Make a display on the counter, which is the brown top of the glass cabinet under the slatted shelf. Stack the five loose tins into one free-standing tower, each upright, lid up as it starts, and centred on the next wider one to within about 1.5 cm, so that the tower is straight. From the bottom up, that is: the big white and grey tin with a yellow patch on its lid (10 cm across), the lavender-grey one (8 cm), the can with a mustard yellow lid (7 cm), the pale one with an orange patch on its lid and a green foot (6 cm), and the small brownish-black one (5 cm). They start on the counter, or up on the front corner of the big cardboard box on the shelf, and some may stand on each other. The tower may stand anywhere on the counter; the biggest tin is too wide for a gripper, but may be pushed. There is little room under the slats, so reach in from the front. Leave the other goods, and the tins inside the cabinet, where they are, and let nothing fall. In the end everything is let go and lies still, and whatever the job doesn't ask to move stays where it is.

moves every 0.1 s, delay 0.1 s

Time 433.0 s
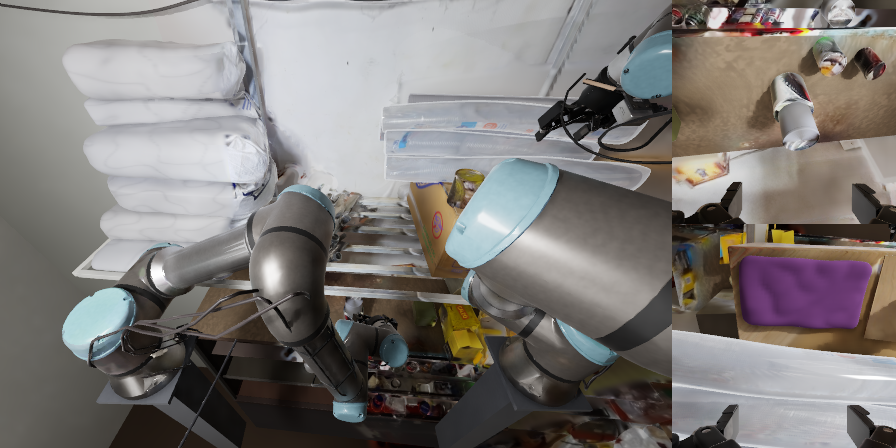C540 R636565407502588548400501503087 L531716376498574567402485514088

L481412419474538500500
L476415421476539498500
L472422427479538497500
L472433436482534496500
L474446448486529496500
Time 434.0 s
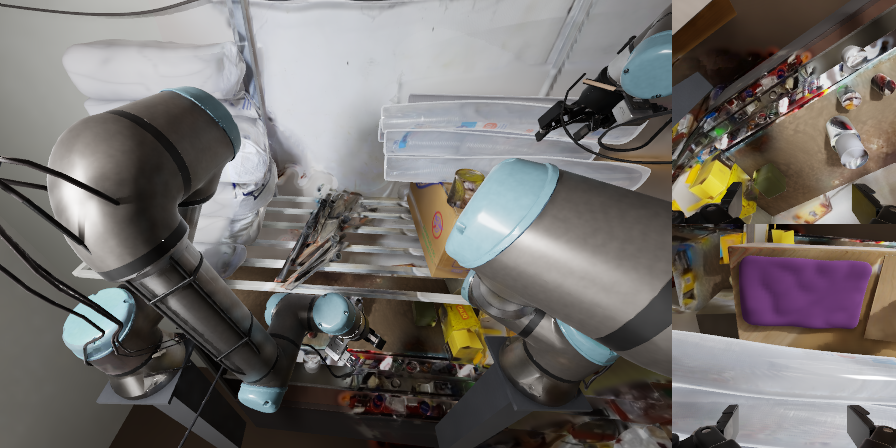C540 R636565407502588548400501503087 L521684346529590534424500565088

L499499498
hold
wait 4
L507495502501501499500
L528481506501503496500
L557457514502506492500
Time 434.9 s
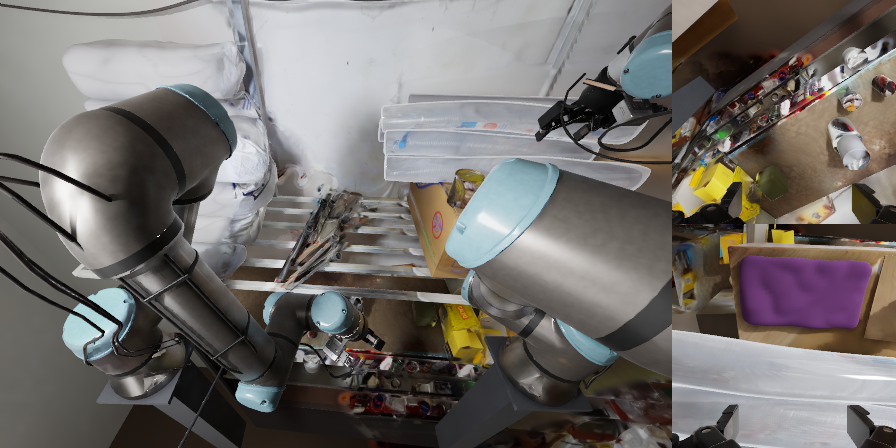C540 R636565407502588548400501503087 L521683346529590533425500566088

L589426527504510488500
L579433525504508489500
L596405539506511487500
L572425532505508490500
L585393548508510487500
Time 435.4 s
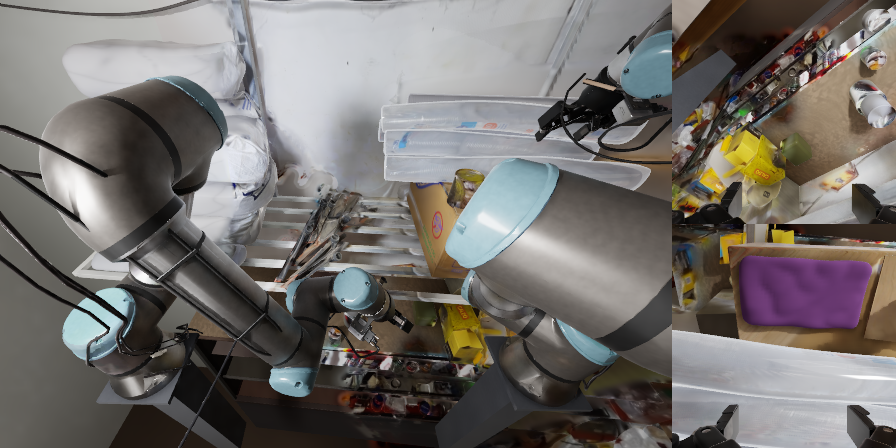C540 R636565407502588548400501503087 L545663353541585533431505572088

L564414538507507489500
L574380556510509486500
L555405545508507489500
L560373561512508487500
L543400548510506490500
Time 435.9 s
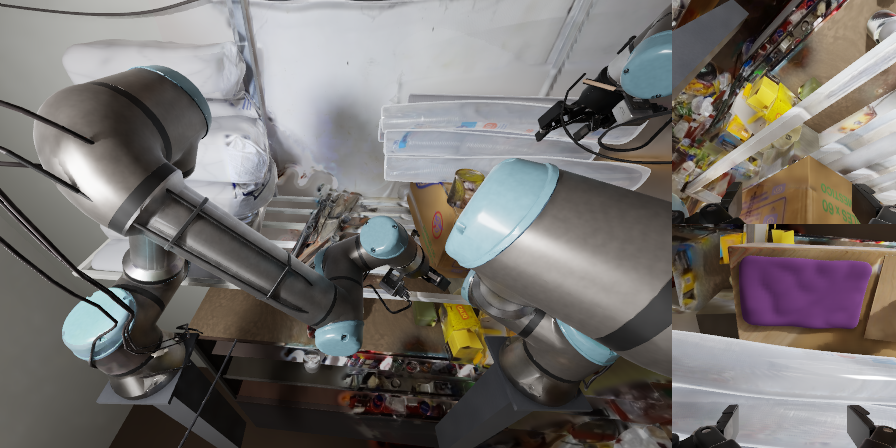C540 R636565407502588548400501503087 L565634367554576536439507579088

L543374561513506489500
L530402548510505491500
L527385556513505490500
L520385557513504491500
L514409545510503493500
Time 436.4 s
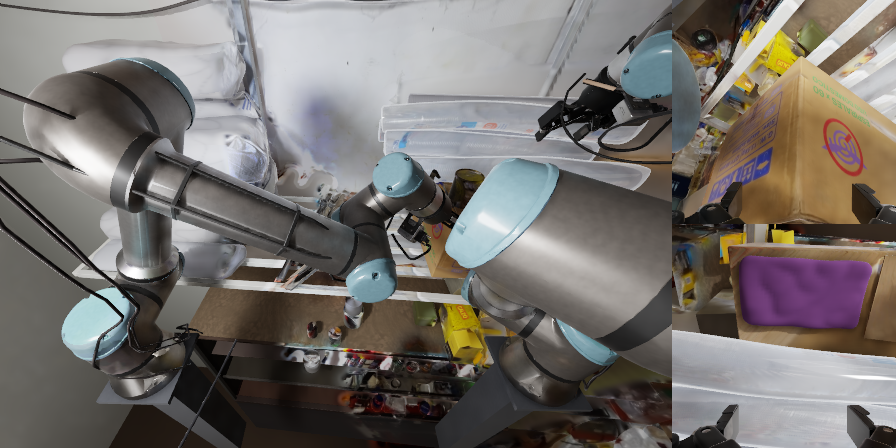C540 R636565407502588548400501503087 L577598384565564541445503583088

L509425537509502494500
L504452523506501496500
L502470514504501498500
L501483508
L500491504
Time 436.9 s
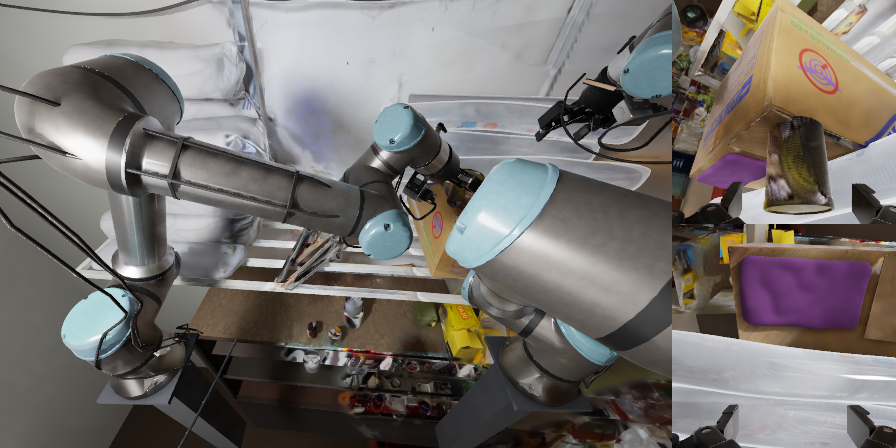C540 R636565407502588548400501503087 L579583391568559544446500584088

L500495503
L500497502
L500498501
hold
hold
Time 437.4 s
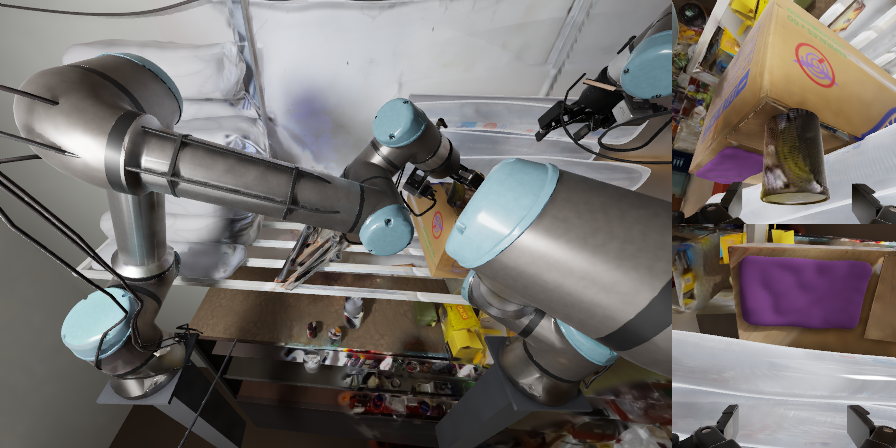C540 R636565407502588548400501503087 L579582392568559544446499584088

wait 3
L503505502
L506510504
L509514506
L512519507
L513521508
L513521508
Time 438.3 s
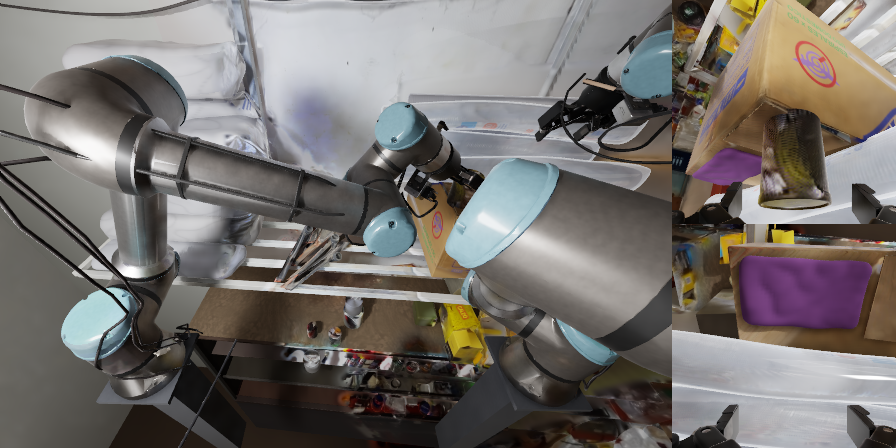C540 R636565407502588548400501503087 L581585393568559544446499584088

L513521508
L512519507
L512515508
L512511508
L513507508
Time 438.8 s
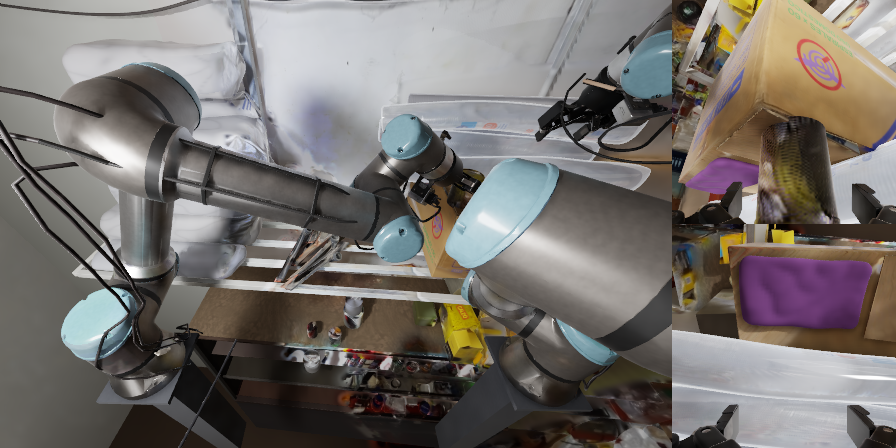C540 R636565407502588548400501503087 L584590395568559544446499584088

L512505507
L512504507
L511504506
L510503506
L508503505
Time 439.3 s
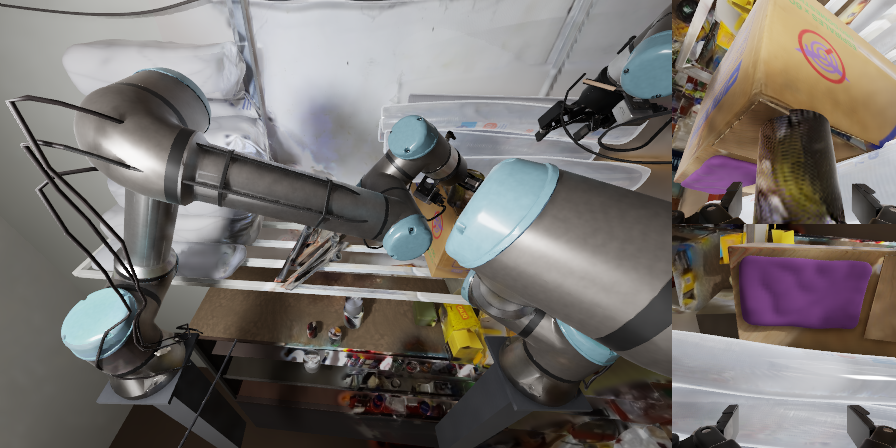C540 R636565407502588548400501503087 L587590398568559544446500584088

L506503504499500500460
L504503502499500500460
L502503501499500500460
L501503501
L501503500500500500460
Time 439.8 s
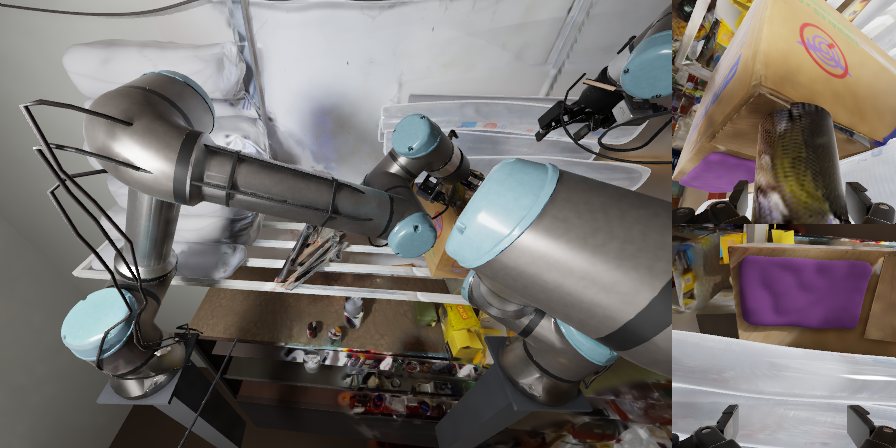C540 R636565407502588548400501503087 L589590398568559544446500584069

L500503500500500500460
L500503500500500501460
L500503500500500501460
L500503500
L500503500
L500502500
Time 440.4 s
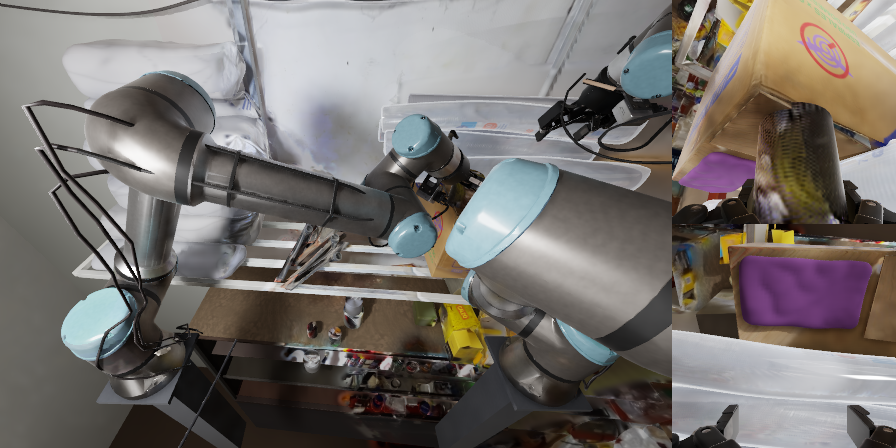C540 R636565407502588548400501503087 L589590398568559544446500584069

L500502500
L499496500
L499490500
L499484500
L499484500
L499485500
L500487500
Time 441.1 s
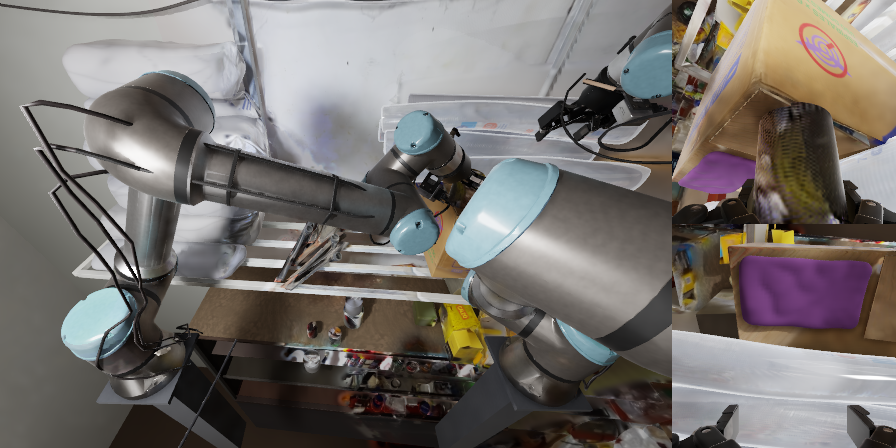C540 R636565407502588548400501503087 L589589398567560544446500584069

L500491500
L500493500
L499496500
hold
hold
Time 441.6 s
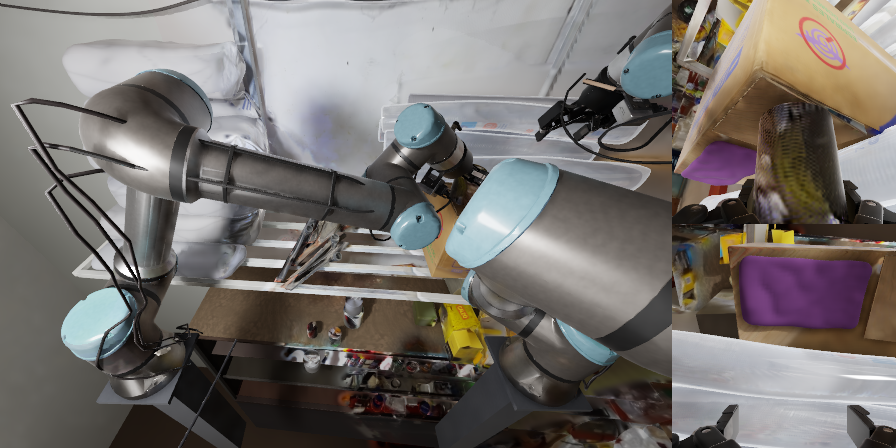C540 R636565407502588548400501503087 L589586398568559544446500584069

hold
L500503500
L500503500
L500502500
L500502500
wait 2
L494500494
L477497479501500499490
L454494462
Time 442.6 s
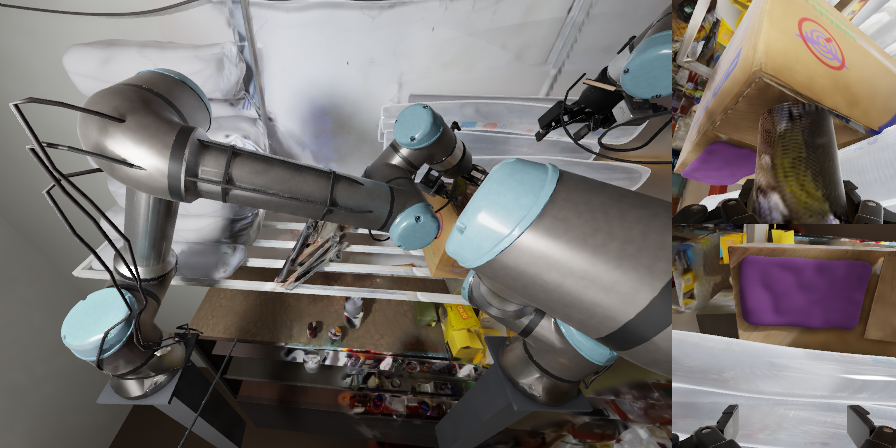C540 R636565407502588548400501503087 L588587398567559544446500584069

L432490448502500497490
L421491445502500497490
L427494453502500497490
L446496467
L466498480
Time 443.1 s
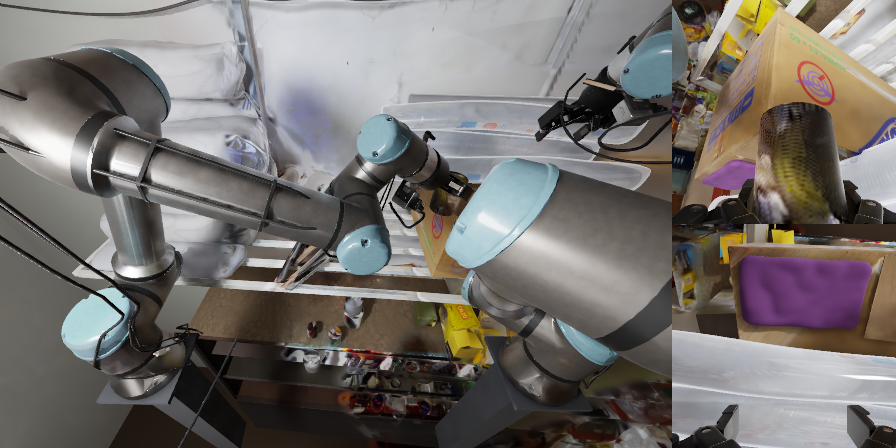C540 R636565407502588548400501503087 L568585384569557545446499584069

L482498489
L491498494
L496498497
L498498498
L499498499
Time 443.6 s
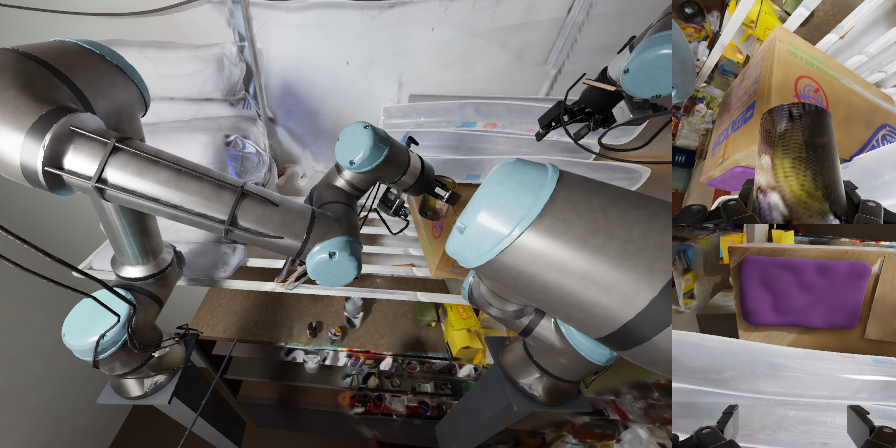C540 R636565407502588548400501503087 L564585382569556545446499584069

hold
hold
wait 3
L502511496
L505540484499498502490
L506583466497496503490
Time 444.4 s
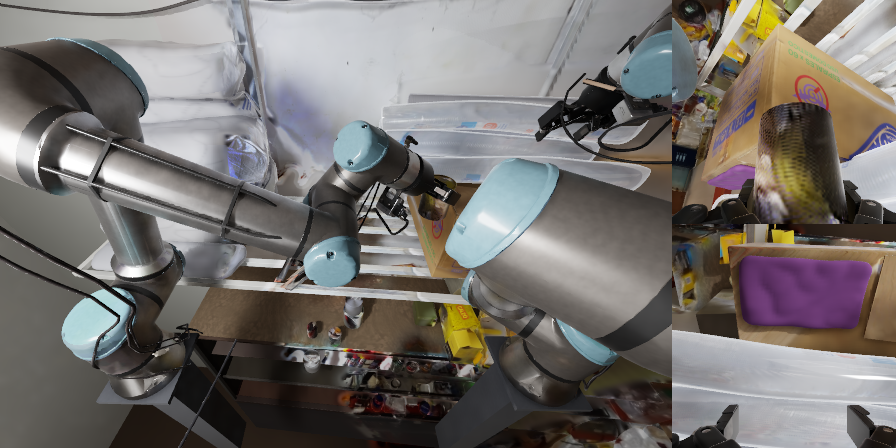C540 R636565407502588548400501503087 L564585381570556545446500584069

L500632447496493504490
L498617453496494504490
L484645441496492504490
L484610455497494503490
L466635445498492503490
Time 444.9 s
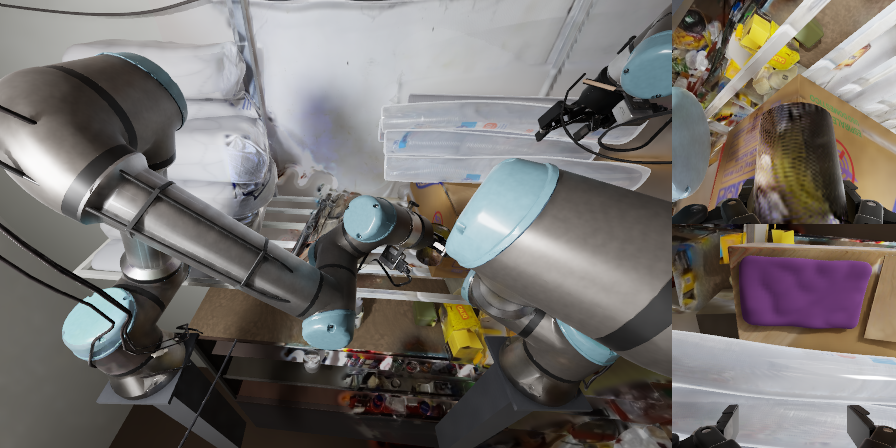C540 R636565407502588548400501503087 L564620367564560547440501580069

L470603459499494502490
L448624452500492502490
L456594464500494501490
L435608461501493501490
L417609464502493499490
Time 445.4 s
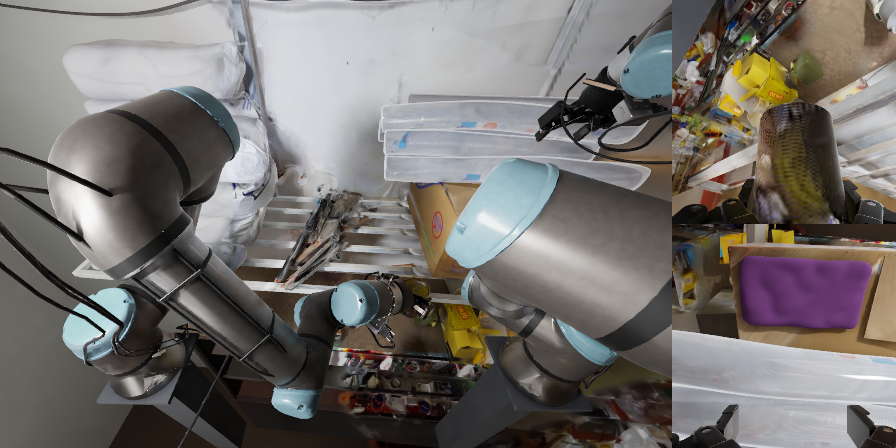C540 R636565407502588548400501503087 L552653353560562551435501576069

L429587473502494499490
L419580478504494498490
L419564486504495497490
L423551492505496496490
L436536496504497497490
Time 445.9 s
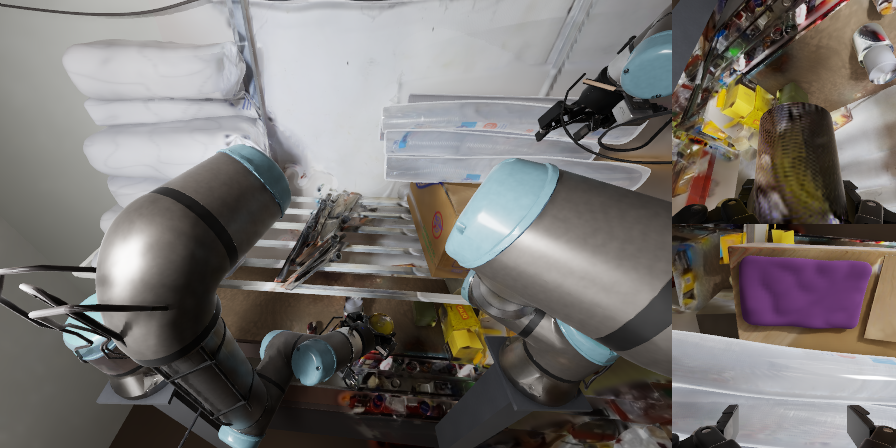C540 R636565407502588548400501503087 L529679345558559556430500571069

L456522500503498497490
L473512501
L486506501
L492503501
L496502501
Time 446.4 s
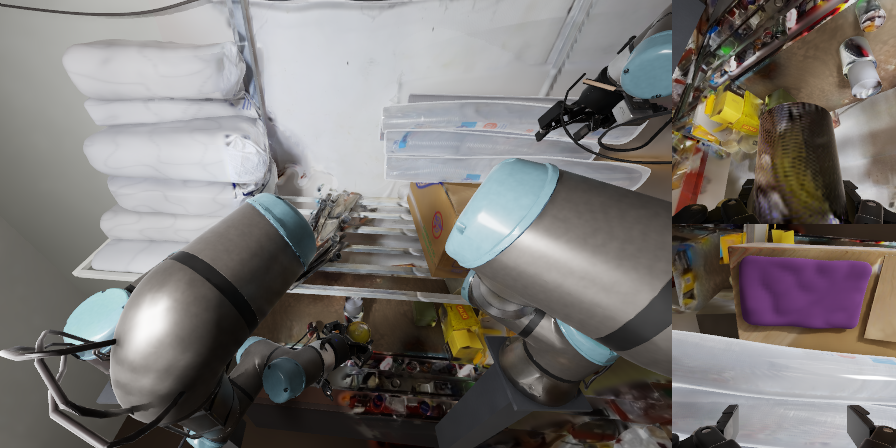C540 R636565407502588548400501503087 L519684345558556558429501570069

L497501501
L498501501
hold
hold
hold
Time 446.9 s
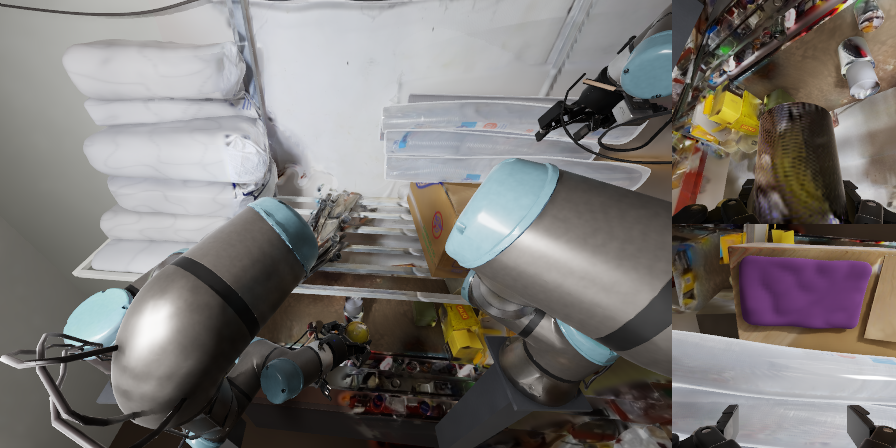C540 R636565407502588548400501503087 L518685345558556559429500570069

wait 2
L503504504500498501490
L510515515500494501490
L519532534499487501490
L527552558499479501490
L532572584499472501490
L532589610499465500490
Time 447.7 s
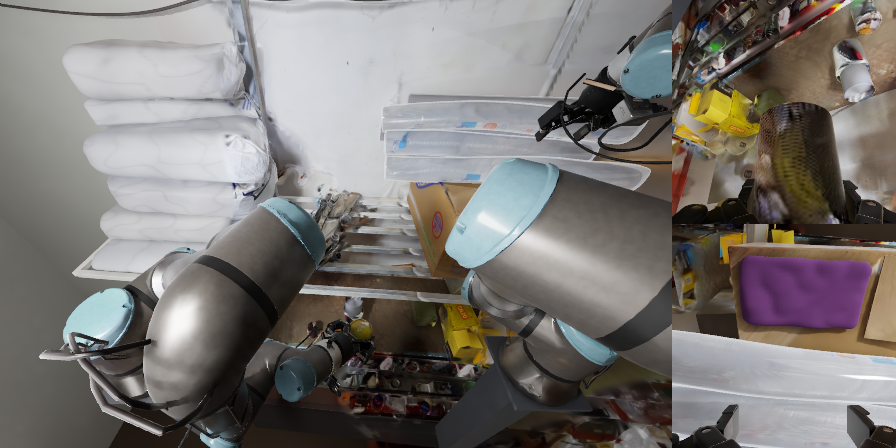C540 R636565407502588548400501503087 L523693354550557565421500561069

L524573593499472500490
L517581610499469500490
L509559582499477500490
L502569601499473500490
L492577617499470500490
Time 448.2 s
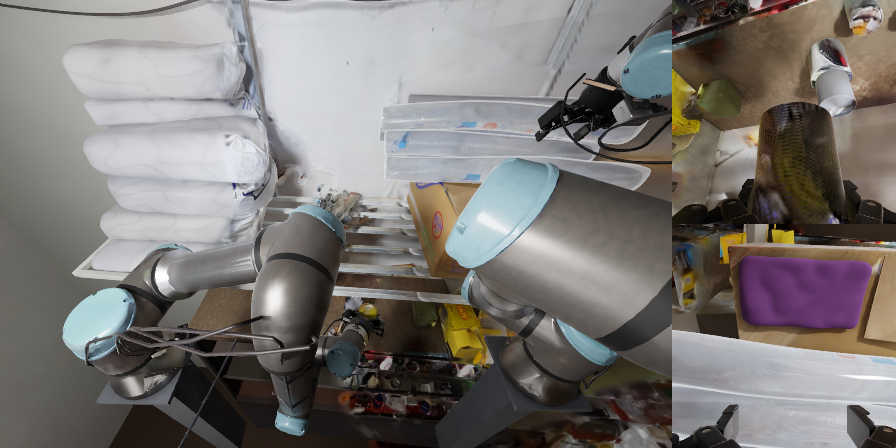C540 R636565407502588548400501503087 L529716383529558576406500535069

L491563598499475500490
L482568608499473500490
L475566606499474500490
L471562601499475500490
L472551583500479500490
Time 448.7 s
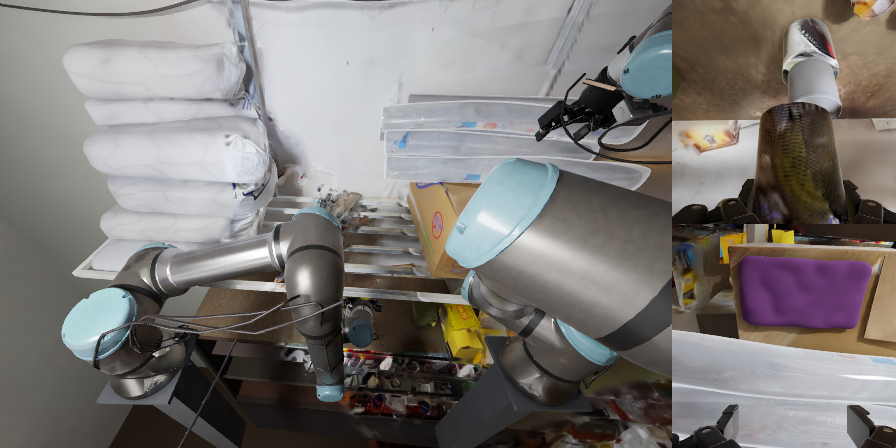C540 R636565407502588548400501503087 L525738418504559581400500505069

L479535557500486500490
L486521534500491500490
L492511518500495500490
L496505509
L498502505
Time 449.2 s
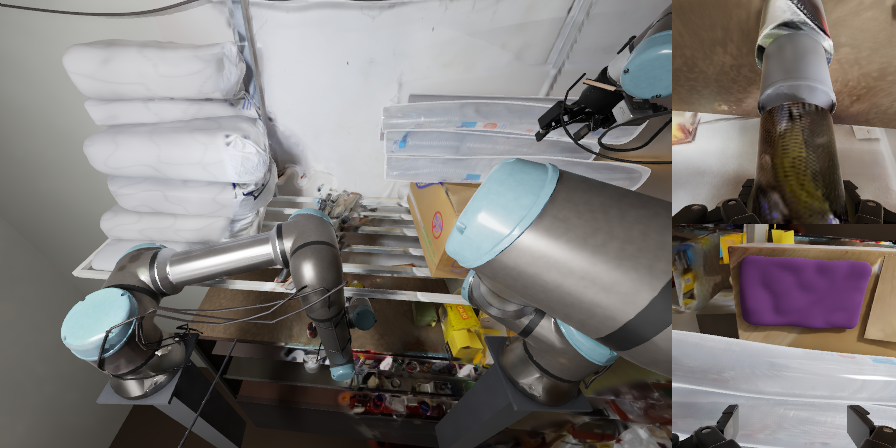C540 R636565407502588548400501503087 L521745429496559581400500495069

L499501503
hold
hold
hold
hold
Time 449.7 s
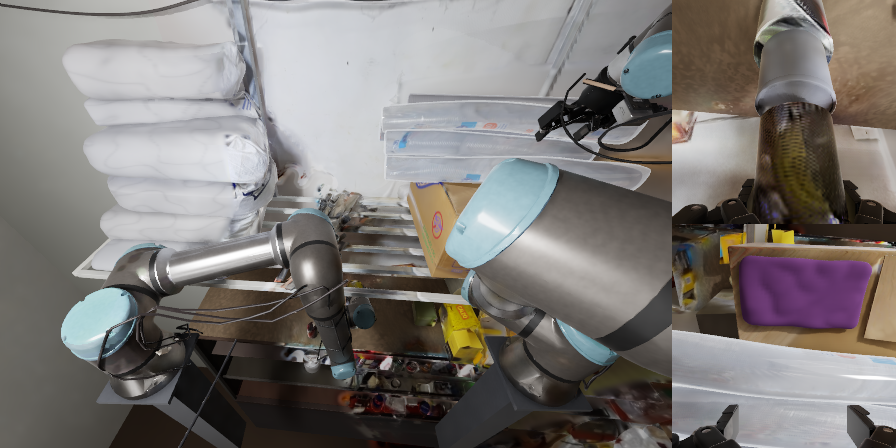C540 R636565407502588548400501503087 L520745430496559581400500495069

hold
L500501499
L500502499
L500503499
L500504499
L501504499
L501504499
L501504499
L501504499
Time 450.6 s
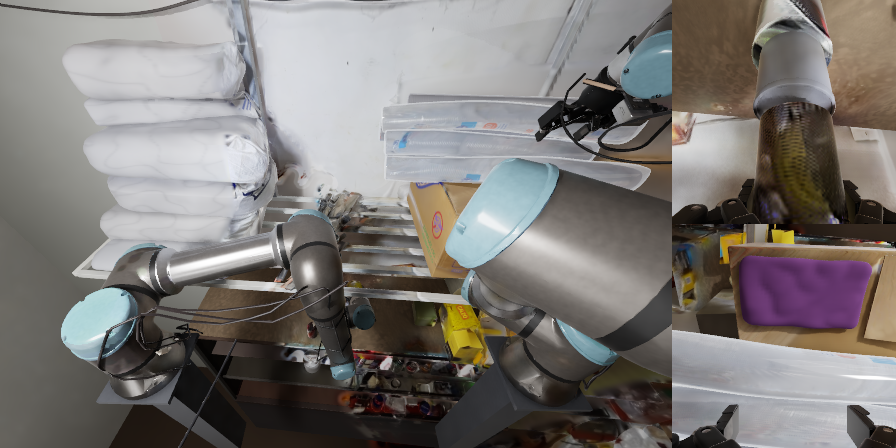C540 R636565407502588548400501503087 L520746430496559581400500495069

L501504499
L501504499
L501504500
L501504500
L501503500
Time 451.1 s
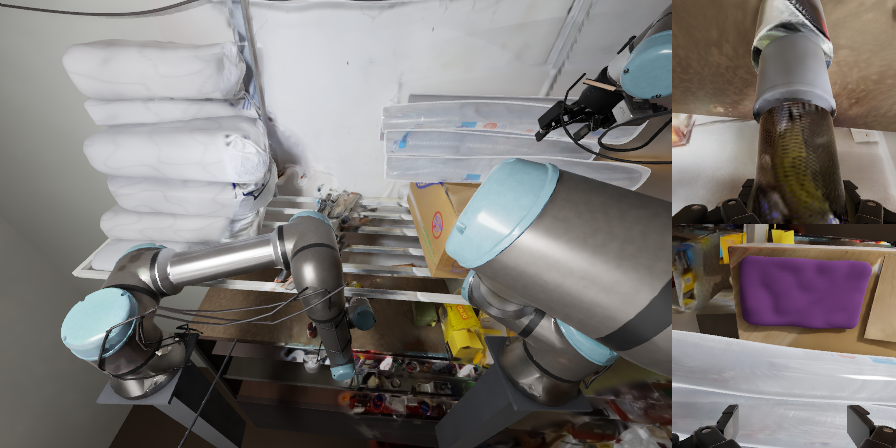C540 R636565407502588548400501503087 L520747430496559581400500495069

L501502500500501500519
L501501500500501500519
L501501500500500500519
L501500499500500500519
L501500499500500500519
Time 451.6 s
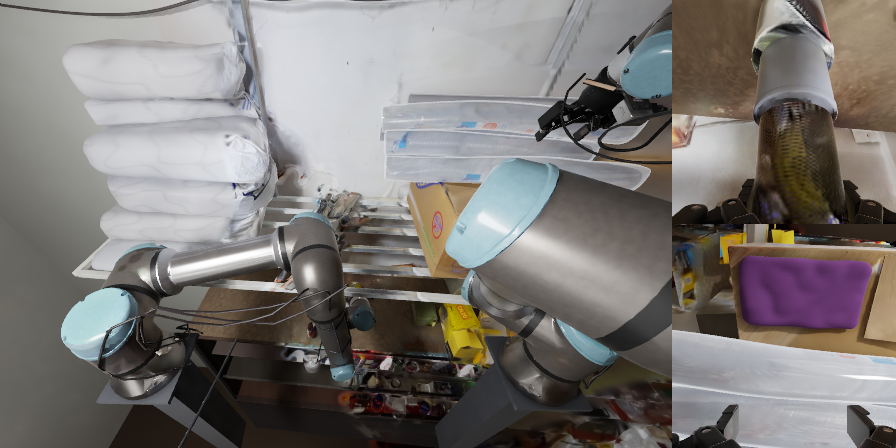C540 R636565407502588548400501503087 L520748430496559581400500495083

L500500499500500500505
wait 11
L501490485
L499466450
L492441418
L487434411
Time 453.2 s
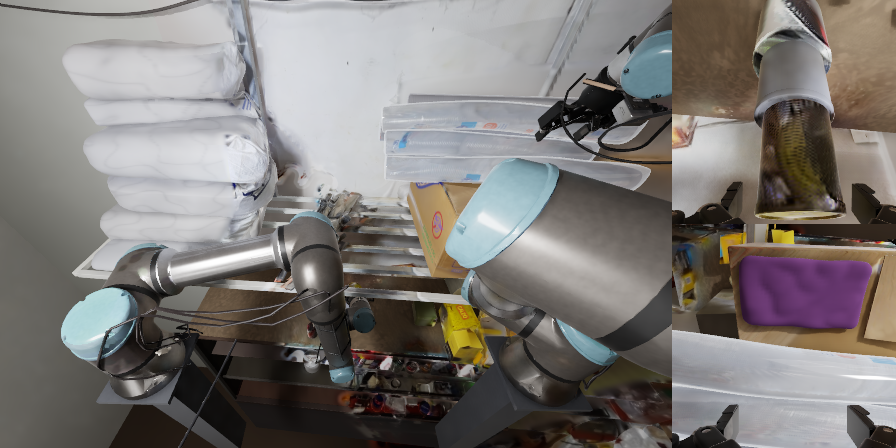C540 R636565407502588548400501503087 L520744423496559581400500495088

L487446428
L488464453
L492480474
L496490488
L498495494
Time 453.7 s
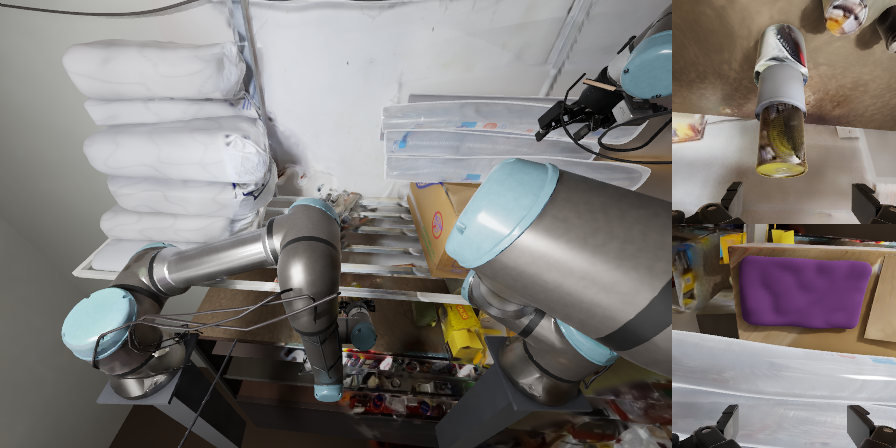C540 R636565407502588548400501503087 L517731406496559581400500495088

L499497497
hold
hold
hold
hold
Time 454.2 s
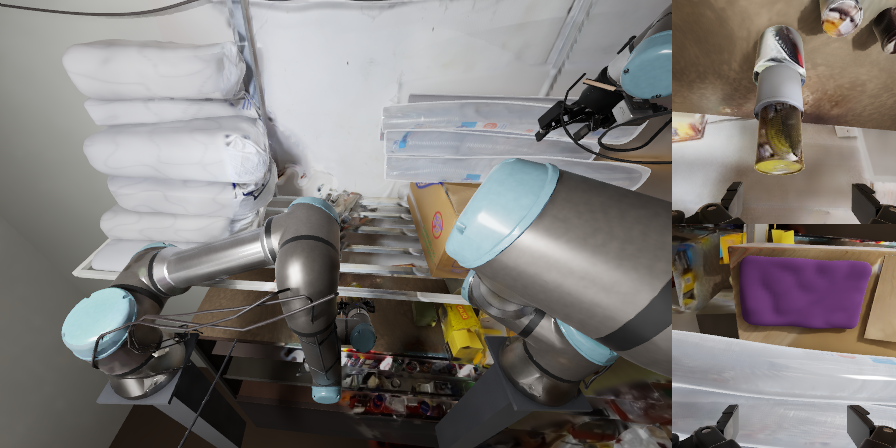C540 R636565407502588548400501503087 L517730405496559581400500495088

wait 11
L502505499
L504518495501503500500
L508538489503506500500
L509561482505510500500
L506583475507513499500
L497600471509516499500
L484612468510517499500
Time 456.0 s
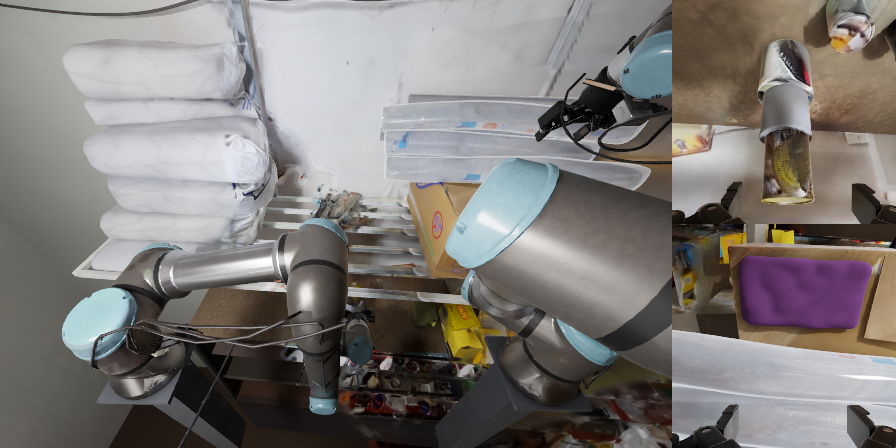C540 R636565407502588548400501503087 L519746401503555583400500504088

L469616469511518499500
L454613472511518499500
L443603477511517498500
L437589484510515498500
L439571489508513498500
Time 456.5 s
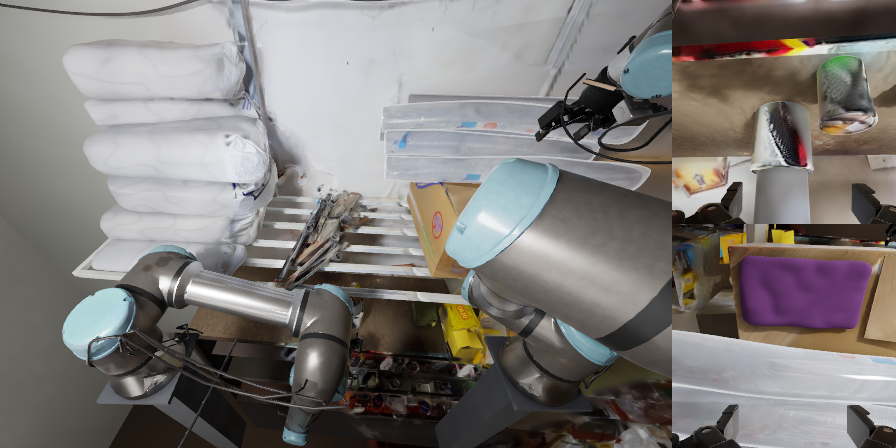C540 R636565407502588548400501503087 L508780392519545587402500522088

L450551494506509499500
L466531497504506499500
L480517498502504500500
L490508499
L496504499
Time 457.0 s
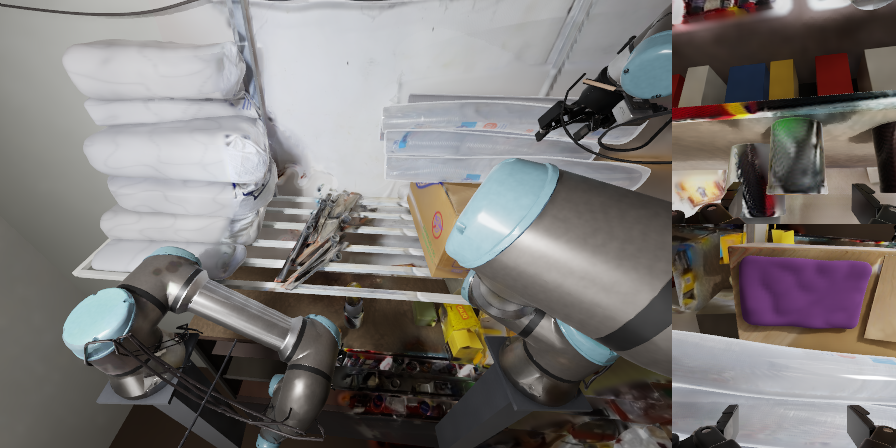C540 R636565407502588548400501503087 L495792391527541587404500529088

L499502499
hold
hold
hold
hold
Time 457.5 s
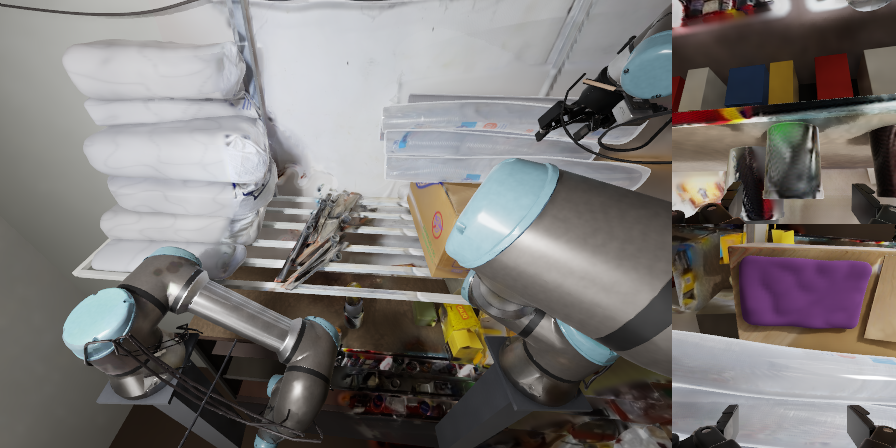C540 R636565407502588548400501503087 L495793391527541587405500530088

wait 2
L501503505
L503507509
L504511513
L504514516
L504515517
L504515517
L503514516
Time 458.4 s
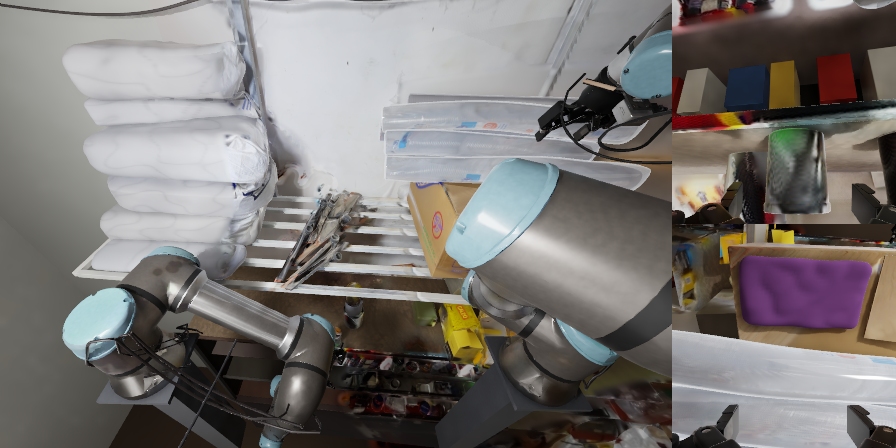C540 R636565407502588548400501503087 L497796395527541587405500530088

L503510516
L503507516
L503504516
L503502515
L503501514
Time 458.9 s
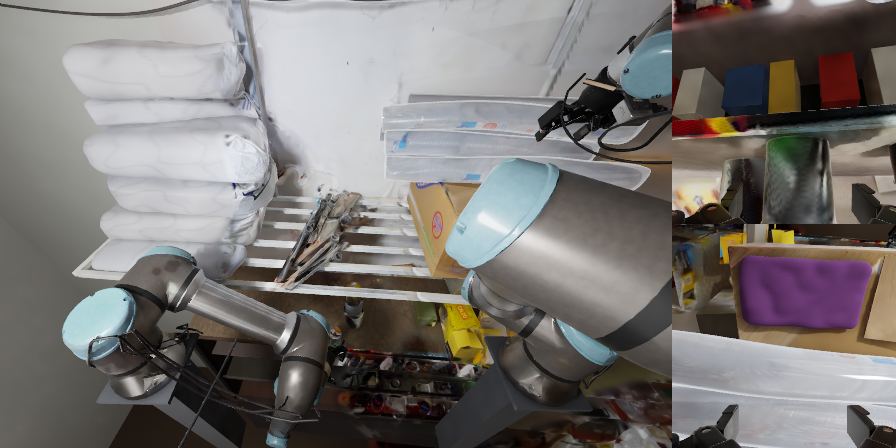C540 R636565407502588548400501503087 L498799399527541587405500530088

L502501512
L502501511
L501501509
L501500507500499500460
L500500505500499500460
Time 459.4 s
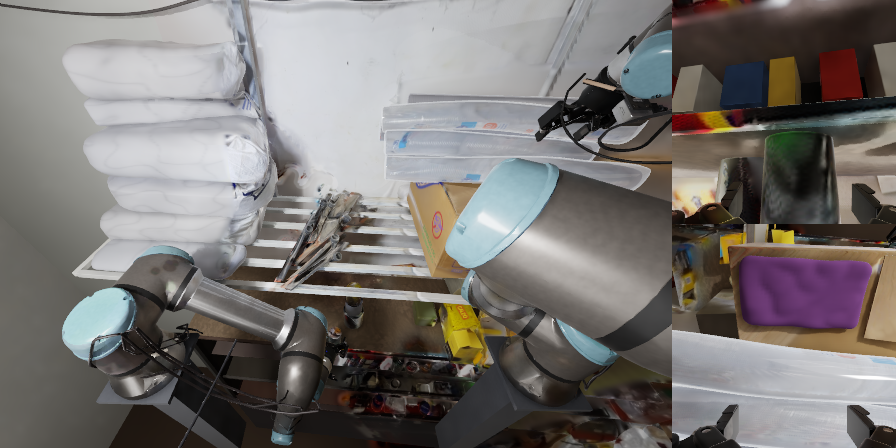C540 R636565407502588548400501503087 L499799402527541587405500530088

L499500503500499500460
L499500502
L500500501500500500460
L500500501500500500460
L500500501500500500460
